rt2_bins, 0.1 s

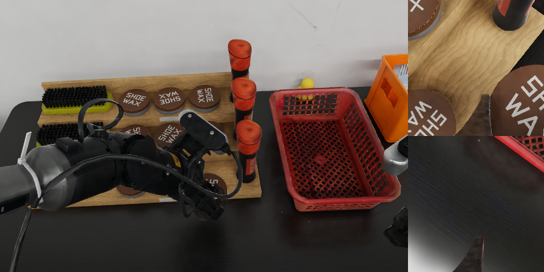R 211 -231 149, 25 13 -96, 56 -83 4, 82. L 309 43 86, 33 -41 -85, -78 -62 0, 65. Camera 0 34 569, 66 2 -75, -3 -100 -4

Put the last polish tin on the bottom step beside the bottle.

0 128 128 128 128 128 128 45 128 128 128 128 129 129 115
